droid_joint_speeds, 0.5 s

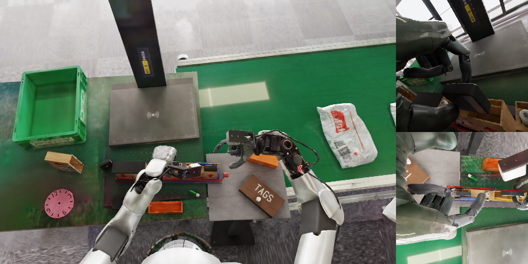R joints -71 -32 54 -70 -58 48 31, 429 -139 329, -69 58 -43, 71 64 -28, 71, tips 23 101 125, 22 184 122, 2 108 56, -15 114 66, -36 110 60. L joints -42 -8 -30 -85 -51 -56 37, 463 65 195, 0 -1 -100, -97 24 0, 14, tips 21 -117 120, 23 -140 122, 2 -109 60, -15 -115 69, -37 -114 64. Camera 73 -34 1300, 43 -1 -90, -3 -100 -1

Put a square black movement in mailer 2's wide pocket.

[0.00, 0.00, 0.00, 0.00, 0.00, 0.00, 0.00, 0.17, 0.000, 0.000, 0.000, 0.000, 0.000, 0.000, 0.000, 0.000, 0.000, 0.000, 0.000, 0.000, 0.000, 0.000, 0.000, 0.05, 0.00, 0.01, 0.12, -0.18, 0.12, -0.18, 1.00, 0.000, 0.000, 0.000, 0.000, 0.000, 0.000, 0.000, 0.000, 0.000, 0.000, 0.000, 0.000, 0.000, 0.000, 0.000]
